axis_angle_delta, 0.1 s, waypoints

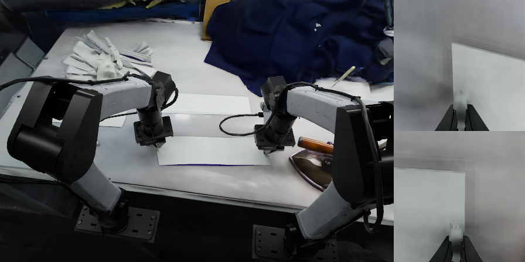R 255 -157 34, -1 -1 -100, 13 -99 0, 9. L 229 173 33, -2 1 -100, 36 -93 -2, 9. Camera -119 4 704, 52 7 -85, 14 -99 0

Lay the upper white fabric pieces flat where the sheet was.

right position: 0.2 -0.2 -0.6; rotation: -0.52 0.41 0.74 0.7; gripper: 0.0
left position: -0.1 -0.1 -0.5; rotation: -0.76 -0.41 0.51 0.6; gripper: 0.0
